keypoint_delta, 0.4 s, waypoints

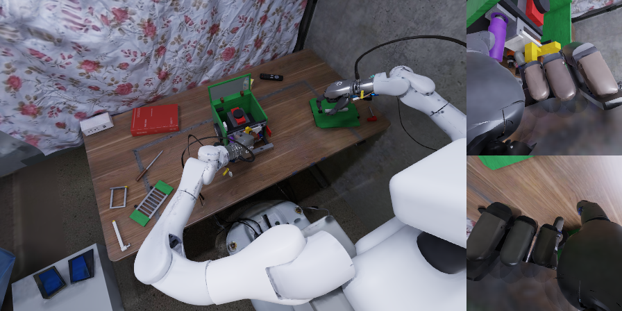R 402 771 686, 0 100 0, 61 0 -80, 28, tips -63 -143 232, -62 -180 230, -25 -142 141, -5 -144 132, 11 -151 128. L 7 836 563, -32 48 82, 92 -6 40, 32, tips -68 145 216, -74 192 221, -35 149 126, -22 154 116, -3 163 109. Camera 963, 0 86 51, 100 0 0

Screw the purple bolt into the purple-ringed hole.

R500500500497500504503500496t500499500i500500500l500500500 L478512476547462517554514520t500500500i501499500
